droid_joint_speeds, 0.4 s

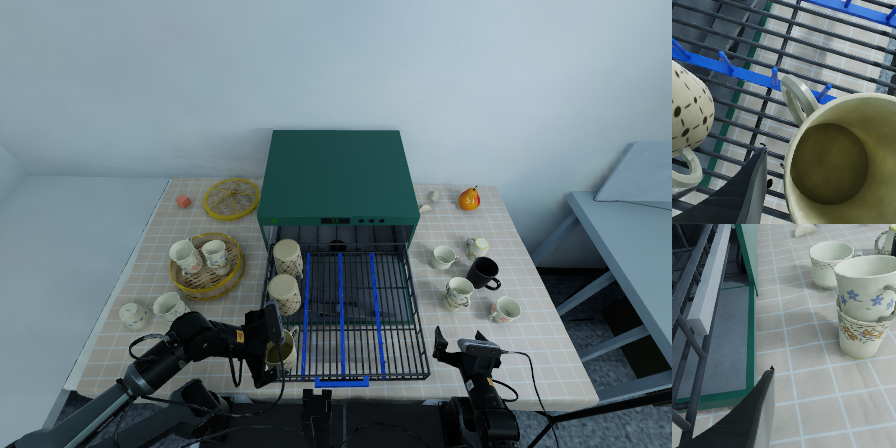R joints 1 1 1 -3 26 9, 171 -306 122, 91 -2 -41, -6 -99 -9, 100. L joints -42 46 -40 -16 62 34, 107 135 189, 16 -48 -87, -95 -32 1, 100. Camera -97 12 897, 62 0 -78, 2 -100 2

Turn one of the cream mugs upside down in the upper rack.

[0.00, 0.00, 0.00, 0.00, 0.00, 0.00, 0.00, 0.00, 0.01, -0.01, 0.00, 0.01, -0.01, 0.34]
